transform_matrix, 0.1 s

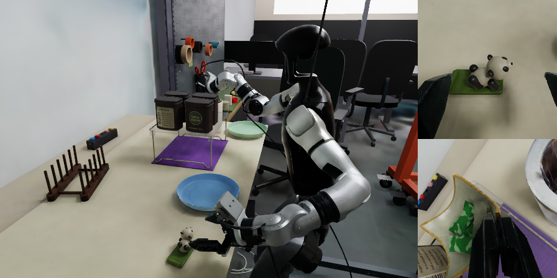R 449 -276 191, 77 -24 -59, -58 -65 -50, 3. L 184 367 60, 93 -9 -35, -9 -100 1, 85. Camera -10 859 506, 31 -87 -38, -94 -34 0
right matrix: 0.259 -0.578 0.774 0.449 -0.726 -0.645 -0.239 -0.276 0.637 -0.500 -0.587 0.191; gripper: 0.003
left matrix: 0.347 -0.089 0.934 0.184 -0.019 -0.996 -0.088 0.367 0.938 0.013 -0.347 0.060; gripper: 0.085

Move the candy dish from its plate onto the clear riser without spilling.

right matrix: 0.242 -0.553 0.798 0.454 -0.725 -0.649 -0.230 -0.268 0.645 -0.523 -0.557 0.195; gripper: 0.000
left matrix: 0.347 -0.089 0.934 0.185 -0.019 -0.996 -0.088 0.367 0.938 0.013 -0.347 0.060
